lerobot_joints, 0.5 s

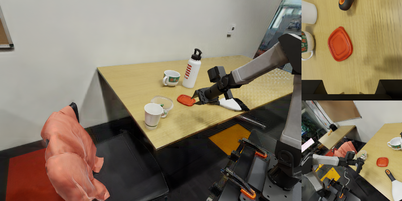R joints -28 111 58 1 7 88, 417 -201 103, 48 -41 -78, -71 34 -62, 28. Camera 173 519 534, 49 -68 -55, -74 -65 14
{"j1.pos": -28.5, "j2.pos": 110.9, "j3.pos": 57.9, "j4.pos": 1.5, "j5.pos": 7.2, "j6.pos": 87.7, "grip.pos": 38}

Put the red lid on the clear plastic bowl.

{"j1.pos": -38.9, "j2.pos": 132.7, "j3.pos": 83.9, "j4.pos": -10.9, "j5.pos": -10.7, "j6.pos": 105.2, "grip.pos": 38}
